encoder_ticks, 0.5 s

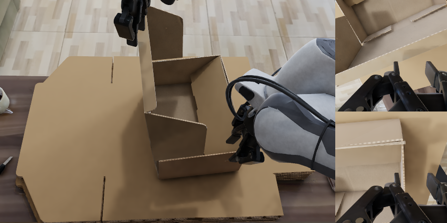R joints 39 -37 -33 -161 -5 131 -79, 338 -211 213, -2 26 -96, -100 -3 1, 44. L joints 14 1 -46 -95 2 98 -105, 491 14 426, 2 0 -100, -95 31 -2, 44. Camera -5 -22 899, 55 -4 -84, -1 -100 5
2487,1628,1668,220,1989,3541,1150,44,2210,2063,1527,964,2075,3163,850,44

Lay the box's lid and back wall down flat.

2520,1659,1648,241,1992,3544,1104,43,2180,2128,1518,1037,2111,3122,774,44
